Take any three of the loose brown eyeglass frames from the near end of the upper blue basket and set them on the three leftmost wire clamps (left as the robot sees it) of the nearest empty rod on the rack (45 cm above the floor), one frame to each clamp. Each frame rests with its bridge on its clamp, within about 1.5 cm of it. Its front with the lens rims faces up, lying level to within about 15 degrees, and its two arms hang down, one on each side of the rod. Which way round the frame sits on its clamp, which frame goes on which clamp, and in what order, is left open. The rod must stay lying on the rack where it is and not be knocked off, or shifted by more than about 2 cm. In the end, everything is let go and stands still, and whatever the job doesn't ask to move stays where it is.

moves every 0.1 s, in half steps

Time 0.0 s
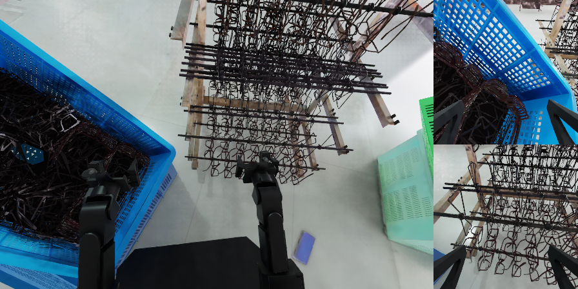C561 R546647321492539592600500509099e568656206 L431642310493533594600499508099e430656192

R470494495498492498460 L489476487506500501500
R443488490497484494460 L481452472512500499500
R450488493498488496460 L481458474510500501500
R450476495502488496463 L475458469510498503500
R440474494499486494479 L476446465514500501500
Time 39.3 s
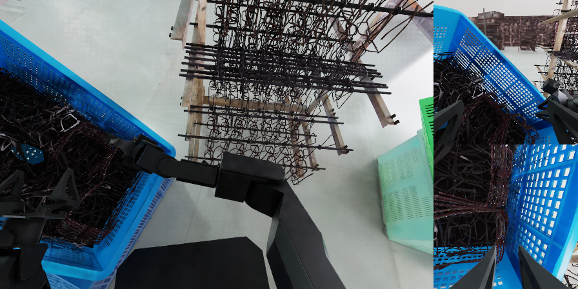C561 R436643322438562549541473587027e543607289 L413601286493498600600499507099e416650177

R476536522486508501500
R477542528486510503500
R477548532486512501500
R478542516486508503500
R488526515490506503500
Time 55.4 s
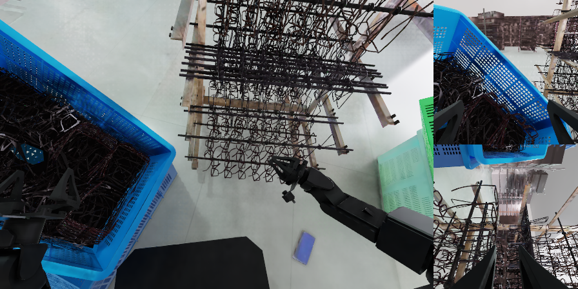C561 R560638314415502553498400501027e629585244 L413601286493498600600499507099e416650177

R499498492
R498498496
hold
hold
hold
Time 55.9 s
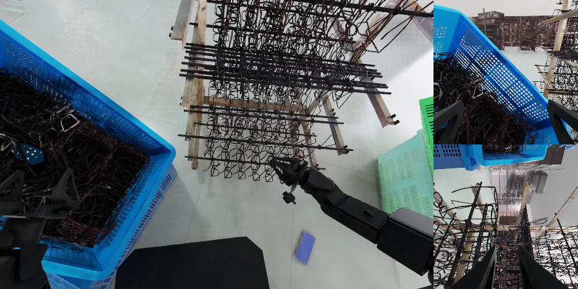C561 R559637313415502552498400501027e629584244 L413601286493498600600499507099e416650177

hold
hold
hold
hold
hold
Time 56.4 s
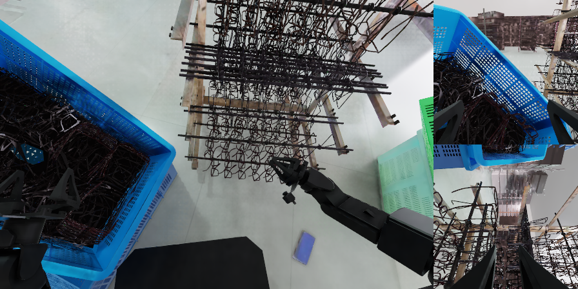C561 R559637313415502552498400501027e629584244 L413601286493498600600499507099e416650177

hold
hold
hold
hold
hold
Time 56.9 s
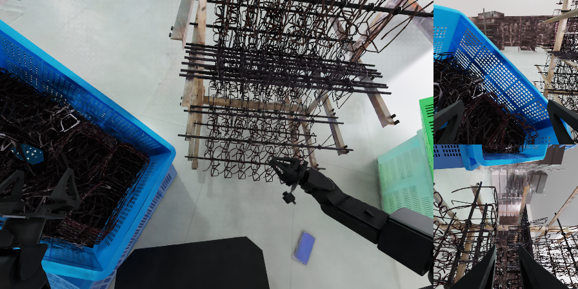C561 R559637313415502552498400501027e629584244 L413601286493498600600499507099e416650177

done
